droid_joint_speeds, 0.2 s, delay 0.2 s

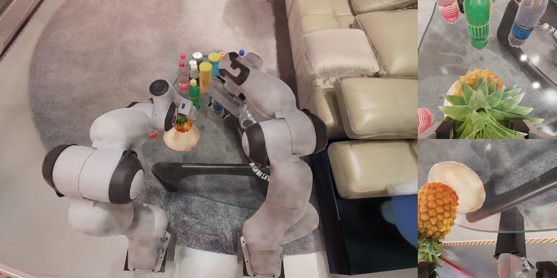R joints 21 16 -11 -108 40 96 73, 506 -32 275, -44 53 -73, -60 -78 -20, 78. L joints -9 -11 -3 -147 -6 156 54, 486 148 267, 31 -10 -95, -27 -96 1, 40. Camera -181 -21 1175, 51 2 -86, 4 -100 0

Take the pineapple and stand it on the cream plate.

[-0.01, -0.38, -0.07, -0.39, -0.38, 0.27, 0.07, 0.00, 0.00, 0.19, 0.01, 0.36, 0.08, -0.58, -0.04, 1.00]
